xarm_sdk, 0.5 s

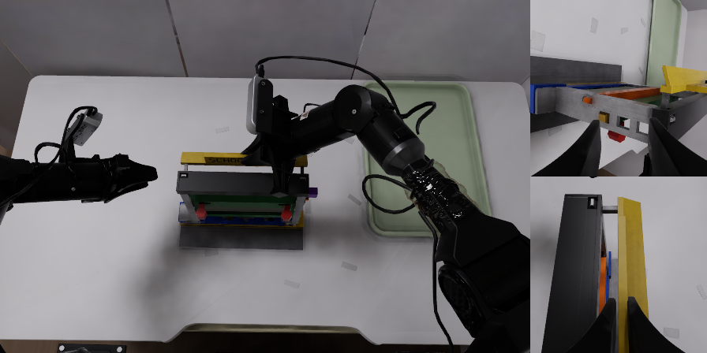R 339 29 247, 0 71 -70, 100 0 1, 6. L 308 202 220, 28 -75 -59, 8 -60 80, 31. Camera 32 2 929, 37 0 -93, 2 -100 1
right.set_servo_cartesian([338.7, 29.3, 247.2, 179.2, -45.2, 90.8])
right.set_gripper_position(50)
left.set_servo_cartesian([307.7, 202.2, 219.6, 126.6, -6.4, 15.9])
left.set_gripper_position(262)

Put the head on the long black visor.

right.set_servo_cartesian([332.4, 29.6, 247.8, 179.5, -45.3, 90.4])
right.set_gripper_position(0)
left.set_servo_cartesian([307.6, 202.2, 219.8, 126.7, -6.4, 15.8])
left.set_gripper_position(257)
